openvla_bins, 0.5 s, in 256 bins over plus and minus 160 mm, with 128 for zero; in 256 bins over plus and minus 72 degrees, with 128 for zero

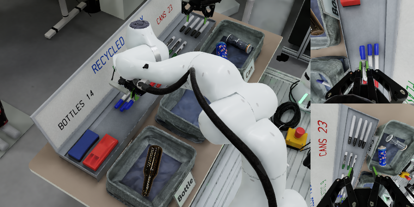R 180 -364 1546, -1 60 80, 98 16 -11, 69. L -82 -29 1410, -8 69 71, -86 -42 30, 14. Camera 1199, 1 -60 -80

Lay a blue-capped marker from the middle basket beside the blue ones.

128 128 128 128 128 128 201 128 140 144 128 128 128 0
